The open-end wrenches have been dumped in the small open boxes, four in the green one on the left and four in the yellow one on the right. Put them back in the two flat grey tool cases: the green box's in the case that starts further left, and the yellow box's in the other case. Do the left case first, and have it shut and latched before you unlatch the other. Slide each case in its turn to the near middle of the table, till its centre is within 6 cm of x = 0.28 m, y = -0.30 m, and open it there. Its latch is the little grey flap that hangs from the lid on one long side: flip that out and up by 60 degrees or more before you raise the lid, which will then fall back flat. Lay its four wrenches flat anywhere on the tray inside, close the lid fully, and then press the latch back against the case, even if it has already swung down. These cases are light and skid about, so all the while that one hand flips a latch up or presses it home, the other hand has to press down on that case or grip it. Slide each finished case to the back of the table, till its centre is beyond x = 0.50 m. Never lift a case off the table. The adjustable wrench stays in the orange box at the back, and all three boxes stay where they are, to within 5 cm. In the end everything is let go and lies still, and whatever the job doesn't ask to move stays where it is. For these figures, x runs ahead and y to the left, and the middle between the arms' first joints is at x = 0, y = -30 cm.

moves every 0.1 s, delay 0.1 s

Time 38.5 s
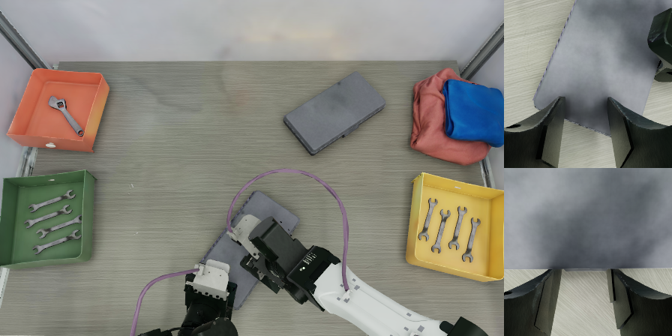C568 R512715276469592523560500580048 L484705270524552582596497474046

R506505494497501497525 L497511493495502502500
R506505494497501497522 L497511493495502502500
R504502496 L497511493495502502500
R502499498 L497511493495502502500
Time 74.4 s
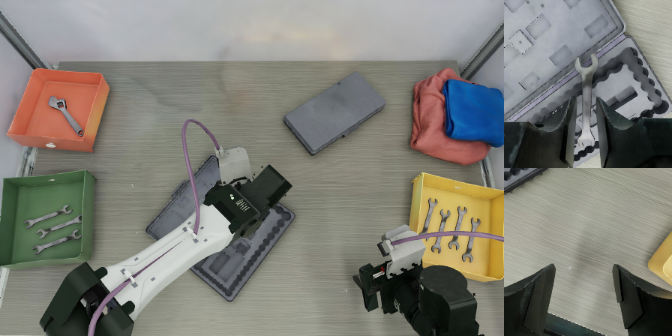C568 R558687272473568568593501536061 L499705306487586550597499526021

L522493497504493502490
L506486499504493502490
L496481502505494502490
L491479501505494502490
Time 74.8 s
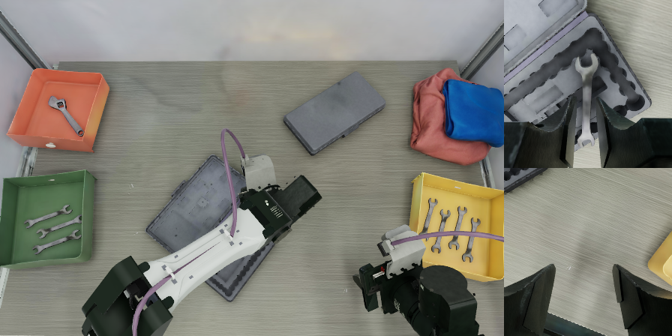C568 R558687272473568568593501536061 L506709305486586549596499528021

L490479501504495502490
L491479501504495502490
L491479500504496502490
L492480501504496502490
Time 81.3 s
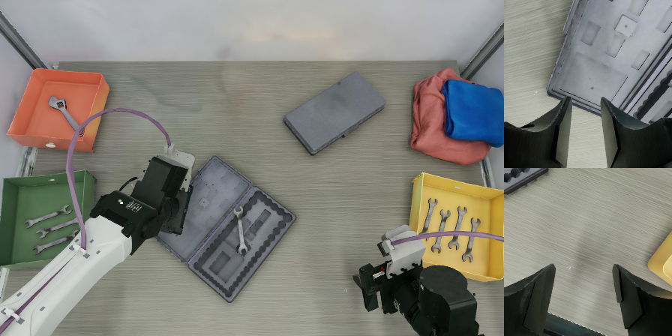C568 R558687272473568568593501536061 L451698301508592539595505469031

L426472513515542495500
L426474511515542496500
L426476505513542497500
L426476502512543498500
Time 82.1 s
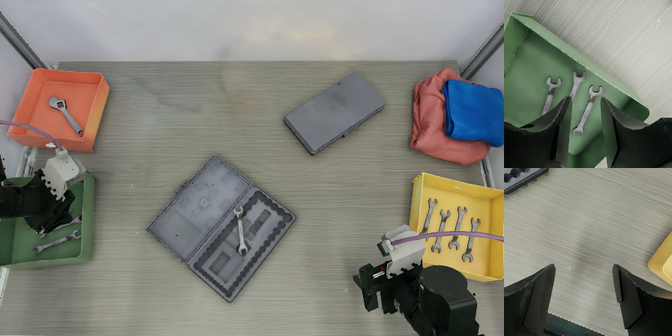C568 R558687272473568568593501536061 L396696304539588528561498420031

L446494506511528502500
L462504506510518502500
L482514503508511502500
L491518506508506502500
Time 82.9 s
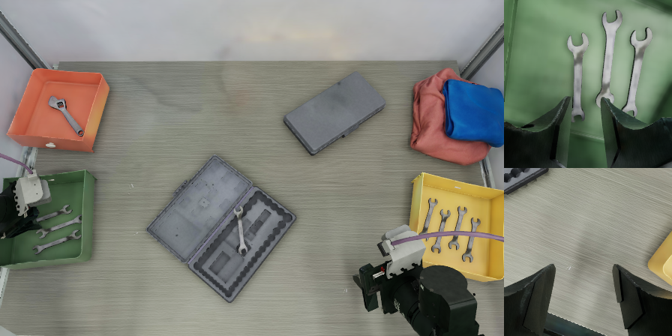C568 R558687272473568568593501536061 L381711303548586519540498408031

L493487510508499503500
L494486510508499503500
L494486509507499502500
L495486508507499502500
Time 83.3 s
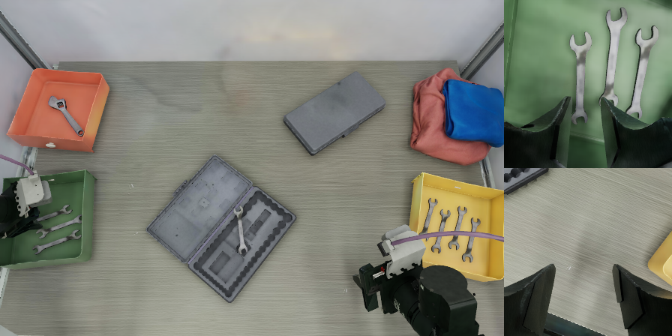C568 R558687272473568568593501536061 L380711304547586521540500408031

L495486507506499502500
L496486506505499502500
L497487505504500502500
L498488504503500502500
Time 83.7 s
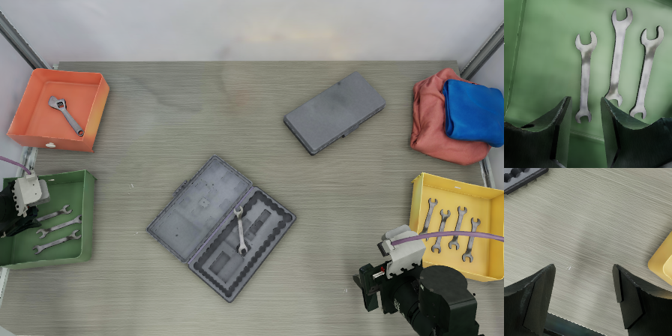C568 R558687272473568568593501536061 L380710305547585524541503409031

L498492503
L499496501
hold
hold
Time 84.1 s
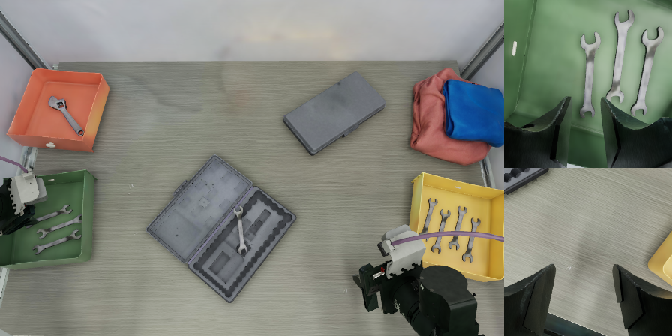C568 R558687272473568568593501536061 L379708306546585526541505409031

hold
L501503502
L503506503499501500500
L508513505497503498500
L513521507495504497500
L512524507494504496500
L513529504493504496500
L511526501494503496500
L508521499495502497500
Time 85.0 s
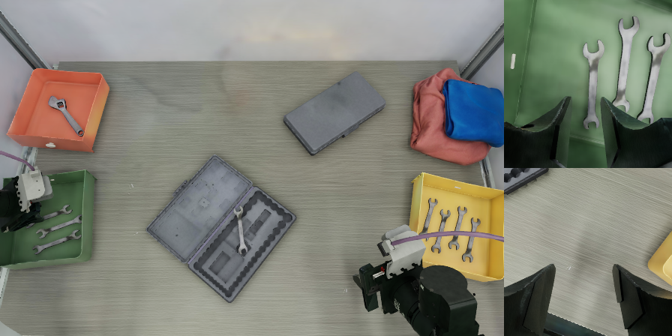C568 R558687272473568568593501536061 L381712307549585522538502408031

L506517500496501498500
L506516500496501498500
L505515500496501498500
L505514500496501498500
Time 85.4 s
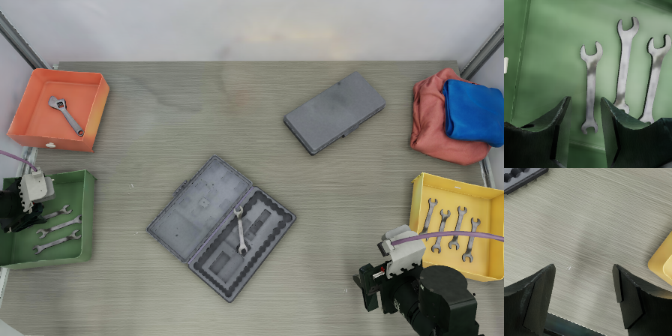C568 R558687272473568568593501536061 L381713307549585521538501408031

L505514500497501498500
L506513500497501498500
L506513500497501498500
L506512500497501498500
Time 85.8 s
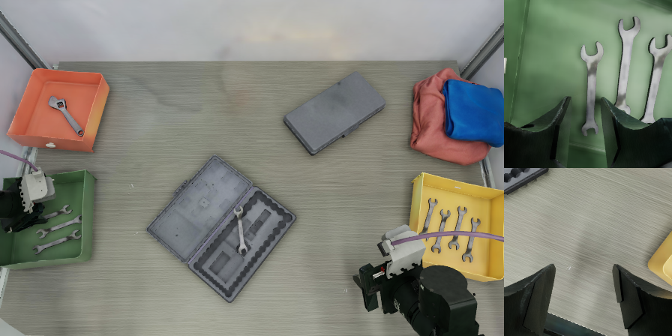C568 R558687272473568568593501536061 L381714307550584520538499408031

L504508500
L503504500
L503504499
L502504499
L502504499
L502504499
L502504499
L502504498
L502504498
L502504498
L502504498
L502501498
L502498498500500501500
L502494497
L503490496501500502500
L503490495
L504490494
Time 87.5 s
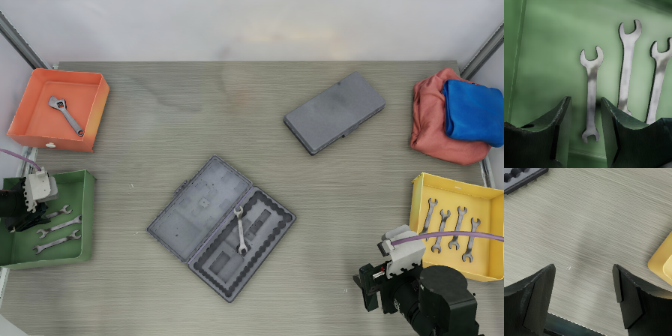C568 R558687272473568568593501536061 L382715308550584519537499407031

L503490494
L502490494
L501490494
L501490494
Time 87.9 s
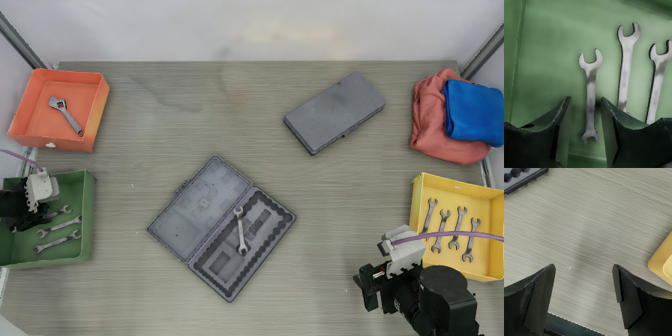C568 R558687272473568568593501536061 L383715308550584519537499407031

L501491494
L500493495500499500500
L499496496499499500500
L499500497
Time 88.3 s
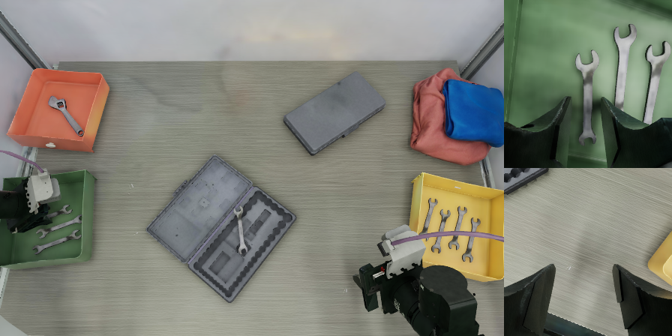C568 R558687272473568568593501536061 L383715307550584519537499407031

L499501497498499499500
L499503497
L499503497
L499504497
L499504497
L499504497
L499504497
L499504497
L499504497
L499504497
L499504497
L499504497
L499503497
L500503498
L500503498
L500503498
L500503498
L500503498
L500503498
L500503498
L500503498498500499477
L500503498498500499477
L501504497498500499483
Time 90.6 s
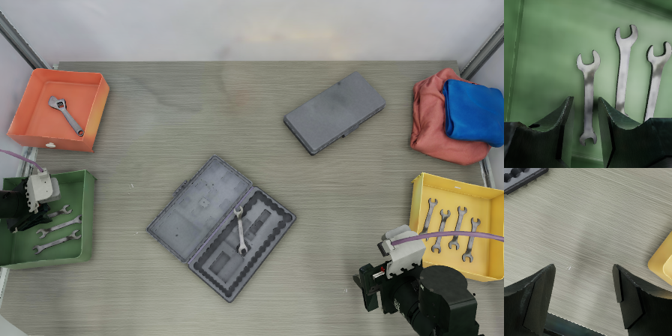C568 R558687272473568568593501536061 L383715307551584519537499407021

L501504497498500500488
L501503497498500500488
L501503497498500500488
L501498495
L501493494500500501490
L503474492
L506456490
L508432493501497502490
L506409501504494505490
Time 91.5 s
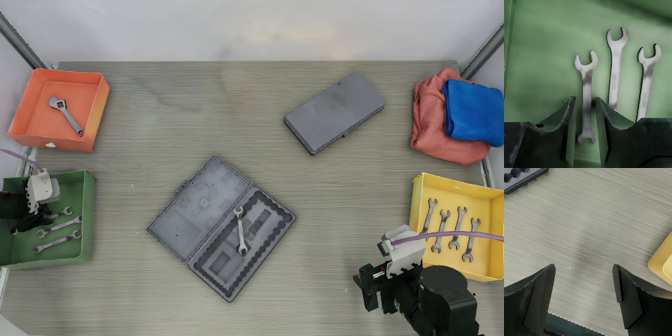C568 R558687272473568568593501536061 L386713304554583515538492408021

L522413512508479507490
L544429515509466506490
L571456507507457502490
L580472509507453501490
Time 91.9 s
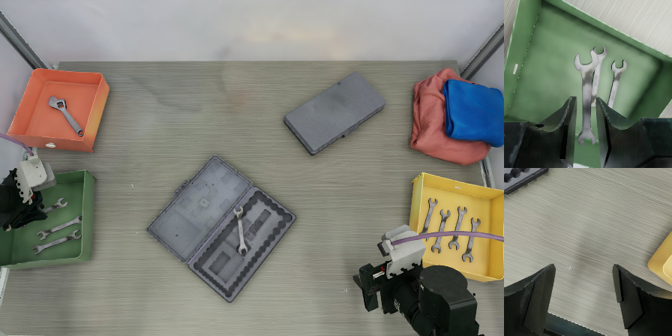C568 R558687272473568568593501536061 L398695303546585525557493418021

L575480514508449501490
L570480519510445502490
L568479521512443502490
L569478521513442501490
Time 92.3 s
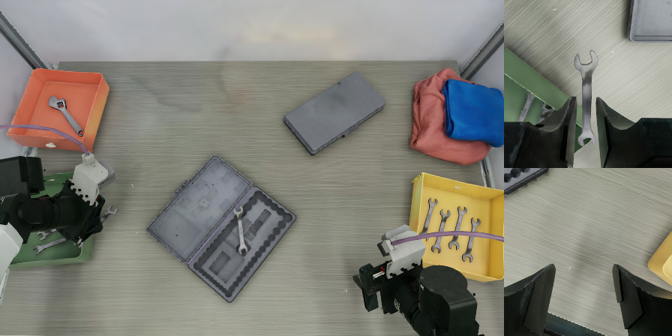C568 R558687272473568568593501536061 L426697297530589535584492447021

L569478520514441500490
L569479520515441499490
L568482519516442498490
L569485519515443497490
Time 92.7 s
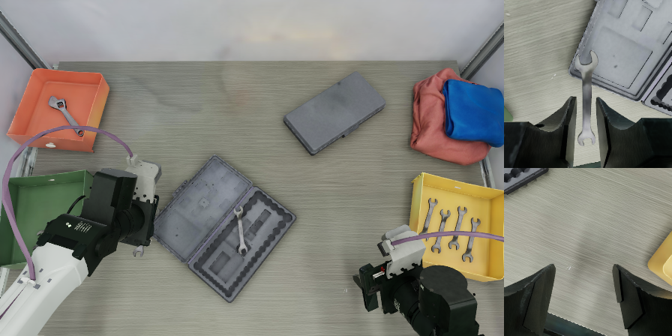C568 R558687272473568568593501536061 L452698294508590543599498486021

L569485523516452497490
L569484523516461496490
L566487519516474496490
L564491516514483497490
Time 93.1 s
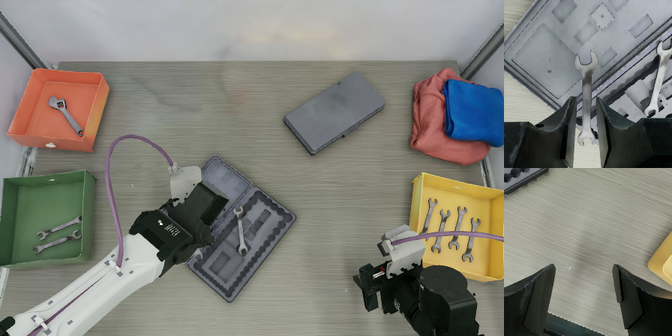C568 R558687272473568568593501536061 L476702294491589546598500519021

L560494514513489497490
L559495514512493497490
L546491515512495497490
L536486515511497497490
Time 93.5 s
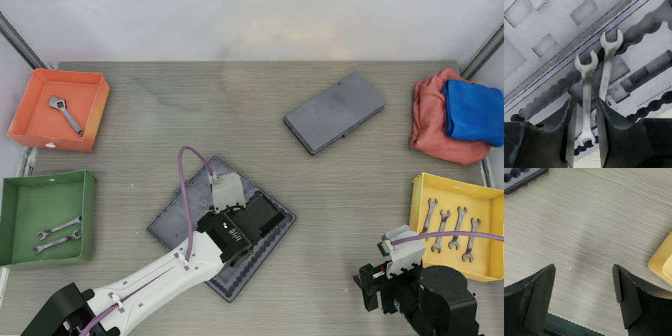C568 R558687272473568568593501536061 L494709293488588546597501523021

L521479516511497496490
L512476516510497496490
L507476515510498497490
L507476515510499497490
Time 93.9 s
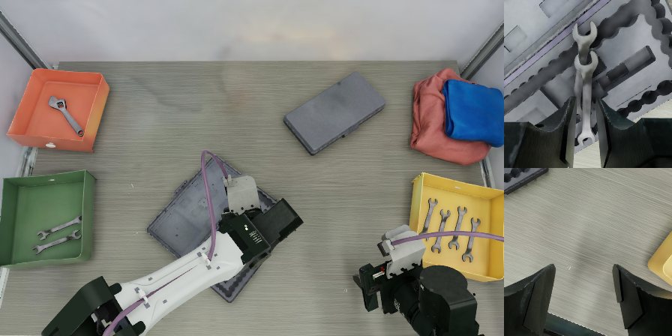C568 R558687272473568568593501536061 L497710293487587547597501525021

L507476515510499497490
L507476515510499497490
L507477514509499497490
L506480511507499497490
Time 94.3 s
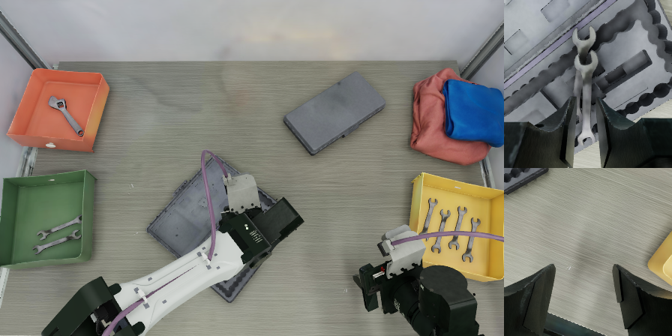C568 R558687272473568568593501536061 L498708295487585550597500526021

L505484507505500497490
L504488503504500497490
L503491502503500497490
L503494501
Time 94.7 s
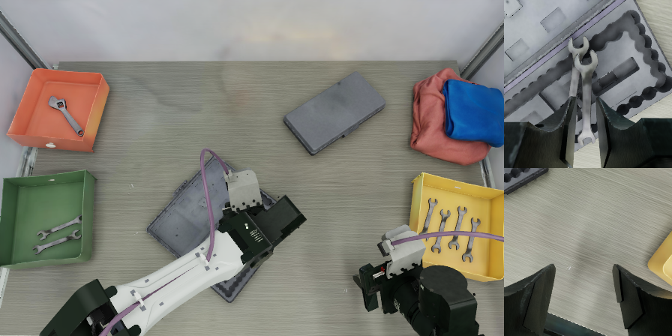C568 R558687272473568568593501536061 L499704297488583554597497526021

hold
L499504499
L499506498
L498506498
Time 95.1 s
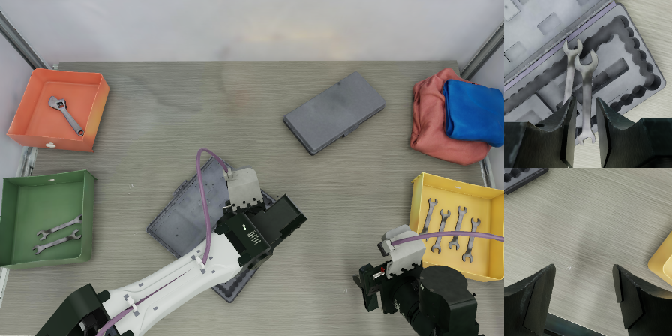C568 R558687272473568568593501536061 L500702297490583556596495526021

L498506498
L497506497
L497505497
L498504498
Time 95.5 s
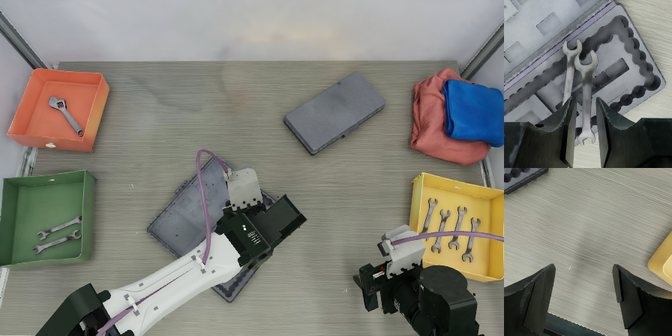C568 R558687272473568568593501536061 L499703297489583555596495526021

L499502499
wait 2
L497502502499501501490
L495503505
L487504511498502501490
L481506516498503502490
L473507522497503502490
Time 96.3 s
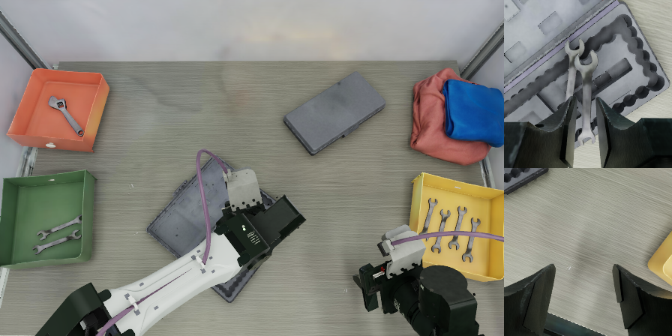C568 R558687272473568568593501536061 L498704298489583555597496525021

L470505526498503502490
L472503526498503501490
L474503525498504501490
L475502525498504501490
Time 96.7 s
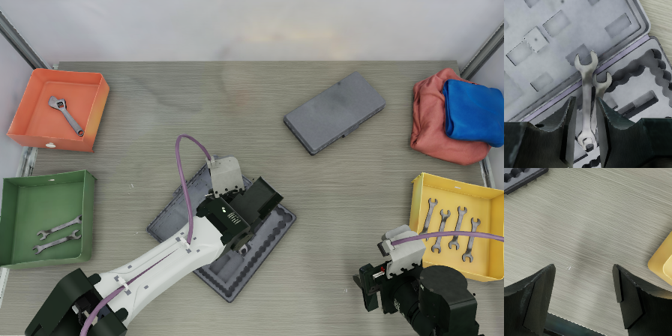C568 R558687272473568568593501536061 L488707306485584552596500527021

L475503525498505501490
L474504525498504501490
L474506525498504501490
L481511519498504501490
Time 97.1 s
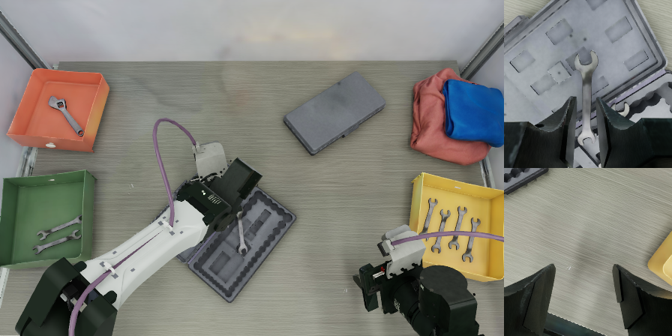C568 R558687272473568568593501536061 L480707314485584552596501527021

L489516512498503500490
L496519505498503500490
L499521501497503501490
L500518500497503501490
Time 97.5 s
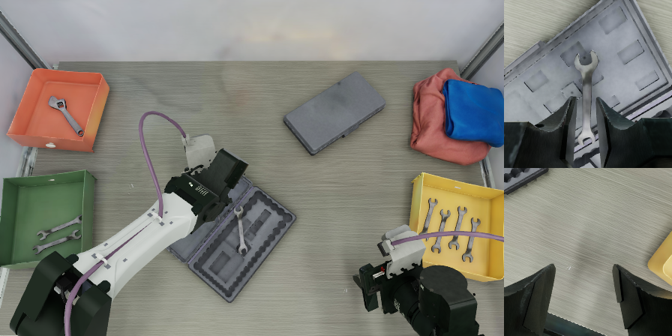C568 R558687272473568568593501536061 L476709316485584552596501527021

L501514501498503500490
L500510501498503500490
L500509501498503500490
L501508501498502500490
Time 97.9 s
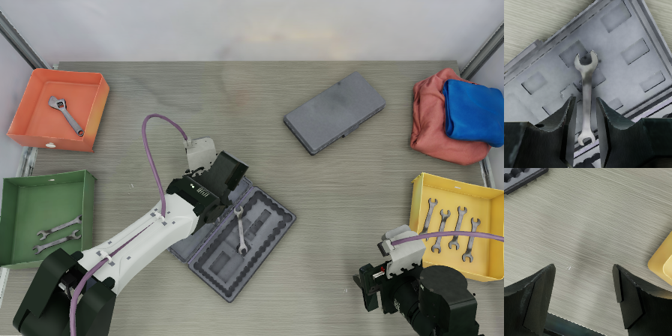C568 R558687272473568568593501536061 L477710316485584552597502526021

L500508501
L500508501
L499506501
L499504501
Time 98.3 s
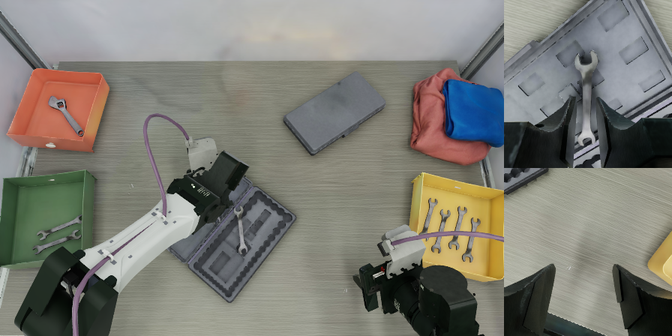C568 R558687272473568568593501536061 L477711316486585551597501524021

L499504501
L498503501
L498503500
hold
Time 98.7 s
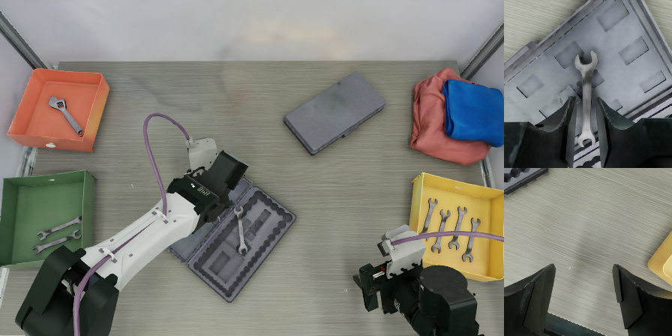C568 R558687272473568568593501536061 L477712316486585551597501524021

hold
hold
hold
L499499500500500501514
L499499500500500501511
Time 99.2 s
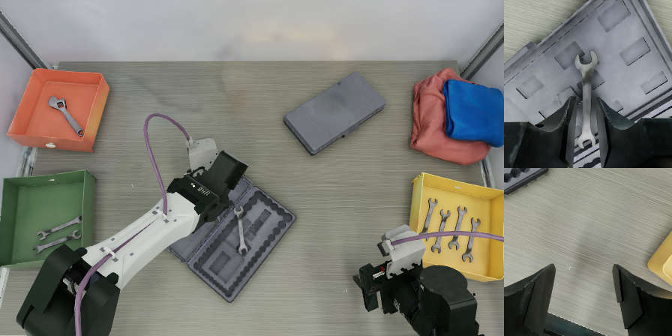C568 R558687272473568568593501536061 L477712316486585551597501524021

L499499500500500501510
L500496500
L500495501
L500495501
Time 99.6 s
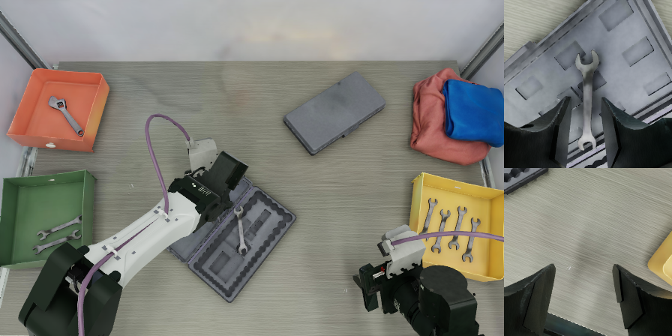C568 R558687272473568568593501536061 L477714316486585550597502524032

L500489501502500499500
L500483501504500498500
L498468499506502496500
L496454498508505495500
L472446492505517497500
L449446488501530501500
L428458482497539504500
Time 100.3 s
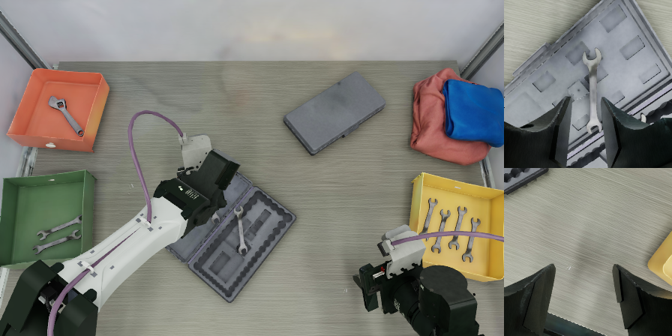C568 R558687272473568568593501536061 L470701315492584554599500515032

L422468482496544505500
L425481478497551505500
L431489475498557503500
L433496472499560501500
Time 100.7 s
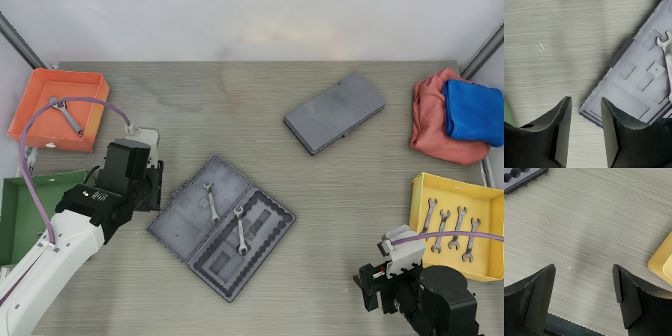C568 R558687272473568568593501536061 L439693312504585552598506482032

L435497472500561500500
L438498472501562498500
L441498471502563497500
L442495478504561496500
